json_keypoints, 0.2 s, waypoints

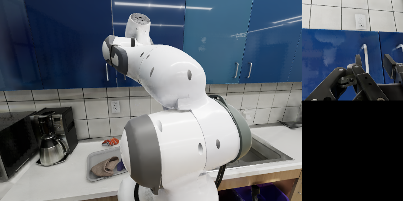R 461 72 683, 79 14 -59, -16 99 2, 41. Camera -364 86 751, 94 -17 -28, -18 -98 0
{"arm": {"points": [366.0, 55.4, 754.5, 466.1, 41.7, 682.9, 456.5, 102.0, 683.9]}}

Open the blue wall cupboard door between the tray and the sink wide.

{"arm": {"points": [375.2, 59.1, 766.6, 477.1, 44.5, 697.9, 467.6, 104.2, 697.7]}}
